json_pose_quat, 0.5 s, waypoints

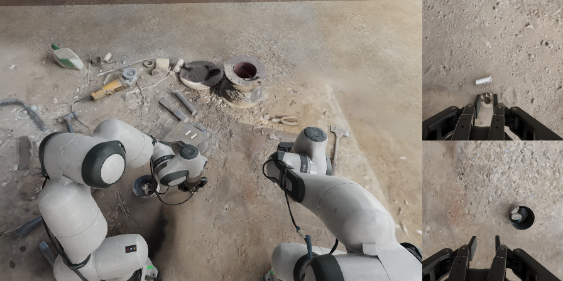R 333 -300 172, -3 3 -100, 0 -100 -3, 36. L 354 97 12, -3 3 -100, 31 -95 -3, 26. Camera -95 -26 1170, 53 4 -85, 4 -100 -2
{"right": {"position": [0.333, -0.300, 0.172], "rotation": [0.013, -1.000, 0.000, 0.016], "gripper": 0.036}, "left": {"position": [0.354, 0.097, 0.012], "rotation": [0.015, -0.987, -0.158, 0.011], "gripper": 0.026}}

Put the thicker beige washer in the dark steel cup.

{"right": {"position": [0.333, -0.300, 0.173], "rotation": [0.014, -1.000, 0.003, 0.015], "gripper": 0.038}, "left": {"position": [0.353, 0.100, 0.047], "rotation": [0.017, -0.987, -0.157, 0.010], "gripper": 0.000}}
